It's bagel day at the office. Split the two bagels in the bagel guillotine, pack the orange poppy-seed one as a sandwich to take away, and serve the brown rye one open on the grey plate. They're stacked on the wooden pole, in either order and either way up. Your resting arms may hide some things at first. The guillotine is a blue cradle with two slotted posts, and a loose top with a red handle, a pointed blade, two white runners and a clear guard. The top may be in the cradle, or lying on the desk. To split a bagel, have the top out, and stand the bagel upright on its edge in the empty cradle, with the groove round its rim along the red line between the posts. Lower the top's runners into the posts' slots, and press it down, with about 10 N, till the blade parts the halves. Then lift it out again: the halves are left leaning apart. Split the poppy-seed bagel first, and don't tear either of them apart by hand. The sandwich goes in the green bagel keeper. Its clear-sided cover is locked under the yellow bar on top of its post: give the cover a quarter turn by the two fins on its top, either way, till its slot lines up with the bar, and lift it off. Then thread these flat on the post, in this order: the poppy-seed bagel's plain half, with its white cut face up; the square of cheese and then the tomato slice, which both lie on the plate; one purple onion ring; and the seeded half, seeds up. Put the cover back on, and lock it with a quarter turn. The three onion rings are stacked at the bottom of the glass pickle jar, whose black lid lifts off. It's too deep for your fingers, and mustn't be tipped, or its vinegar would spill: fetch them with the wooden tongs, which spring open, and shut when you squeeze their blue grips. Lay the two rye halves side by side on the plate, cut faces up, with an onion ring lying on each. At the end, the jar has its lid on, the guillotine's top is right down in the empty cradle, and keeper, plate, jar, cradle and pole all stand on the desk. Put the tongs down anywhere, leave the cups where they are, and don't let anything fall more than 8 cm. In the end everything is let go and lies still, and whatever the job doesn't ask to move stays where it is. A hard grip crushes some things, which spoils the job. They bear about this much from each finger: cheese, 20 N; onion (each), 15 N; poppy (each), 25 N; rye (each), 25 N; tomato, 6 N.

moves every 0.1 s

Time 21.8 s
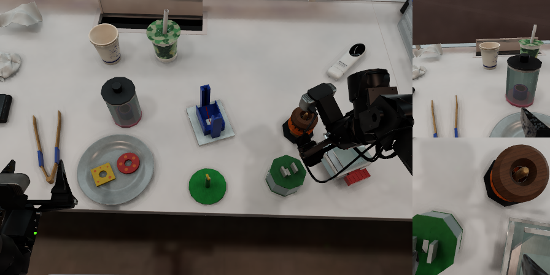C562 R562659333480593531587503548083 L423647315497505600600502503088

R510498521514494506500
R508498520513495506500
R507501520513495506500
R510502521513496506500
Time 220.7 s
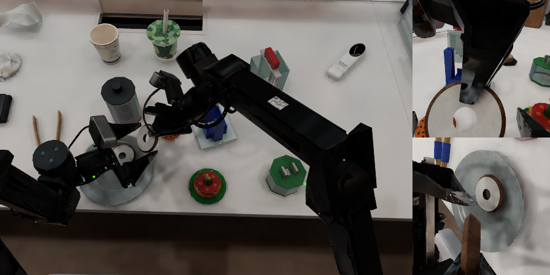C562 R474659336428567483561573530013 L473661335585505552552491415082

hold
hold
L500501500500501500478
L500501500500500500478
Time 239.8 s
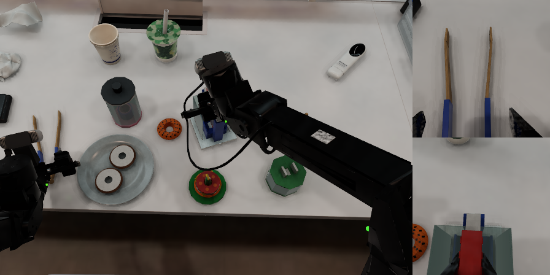C562 R507658360477570567594499533016 L409680334478554581596500526069

R500501500500500500528 L498503504
R500500500500500500528 L497506509
R502496493499499500521 L496508516
R505492486 L496508522
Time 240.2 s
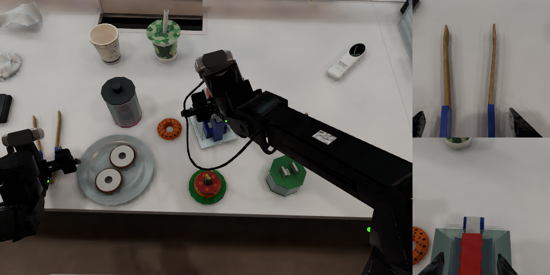C562 R507656360477569568595499533043 L407684337477555580596501527069

R500482478500496500500 L496509523
R493477473501493501500 L496509523
R492485478500493501500 L498505516
R482494487500491501500 L500501508
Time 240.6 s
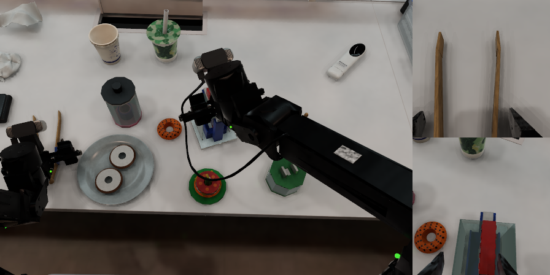C562 R505647354471566570593501538043 L406687343477555580596500528069

R470500492501489501500 L501499503
R460498495502487502500 L501499502
R470498496502490502500 L501499502
R472500500502491502500 L501500502
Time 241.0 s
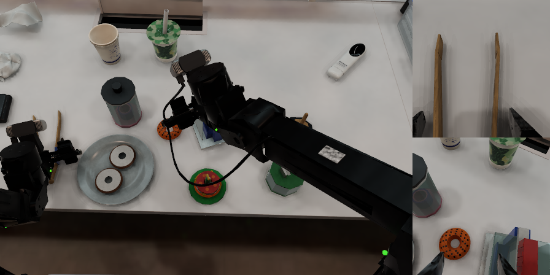C562 R494646352461563567587501549043 L406687344477554581596500527069

R466502502503489502500 L501500501
R459502503503487502500
R470502500502490501500
R471503502503490502500
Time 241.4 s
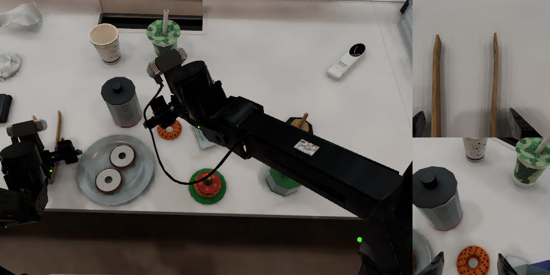C562 R482646354451558565581501559043 L406687344478554581596500526069

R467504505503489502500
R462506505503488503500
R471505502502490502500
R476505503502491501500
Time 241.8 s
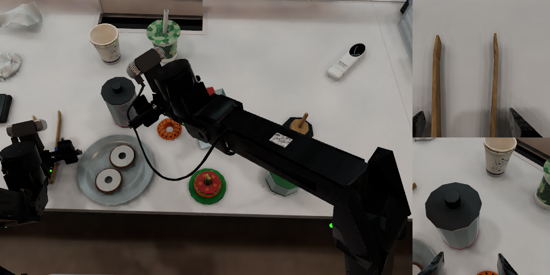C562 R471648356442554561573501568043 L406687344478554581596500526069

R479505505502492501500
R481507505502493501500
R484507503501493501500
R486505502501494501500
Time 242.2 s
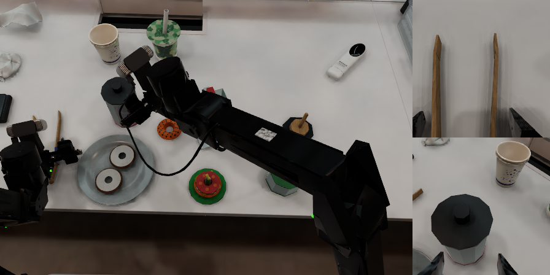C562 R465649358437551559568500573043 L406687344478554581596500526069

R488504501500495501500
R490504501500496501500
R491504500500496500500
R491505500500496500500
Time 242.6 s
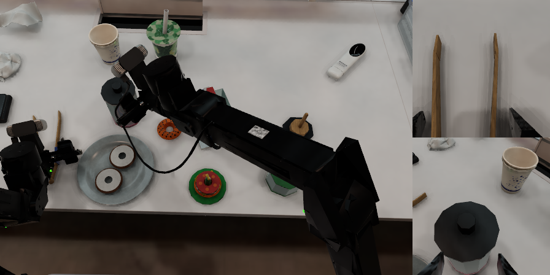C562 R462650360435550557566500575043 L406687344478554581596500526069

R491505500500496500500
R493504499500496500500
R496503498499497500500
R498501498
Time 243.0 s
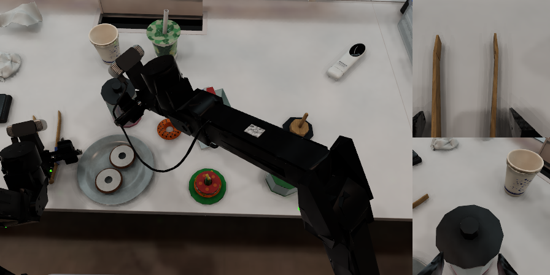C562 R460650360434549556564499577043 L406687344478554581596500526069

R498502498
R498503497
R499504498
R499503498
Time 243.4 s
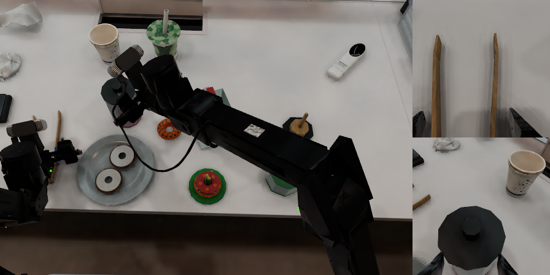C562 R459651360433549555564500577043 L406687344478554581596500526069

R500502499
hold
hold
R496503502
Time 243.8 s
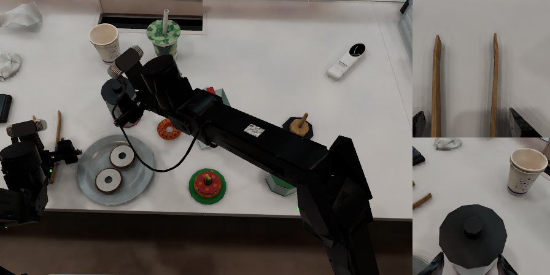C562 R459651360433550555563500577043 L406687344478554581596500526069

R493506505
R490509509
R489510509
R490508508
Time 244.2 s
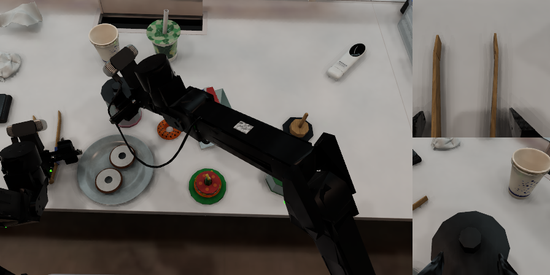C562 R456654363433550555563500577043 L406687344478554581596500526069

R494504504
R494503503
R494502504
R494504504
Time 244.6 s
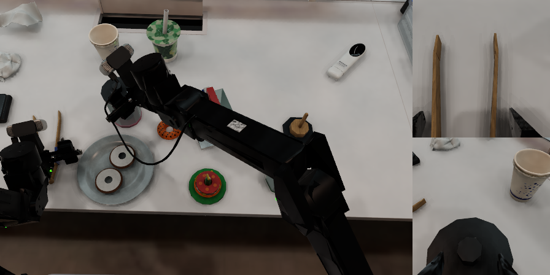C562 R454655365433550555563500578043 L406687344478554581596500526069

R495505503
R494504503
R494504504
R496502502
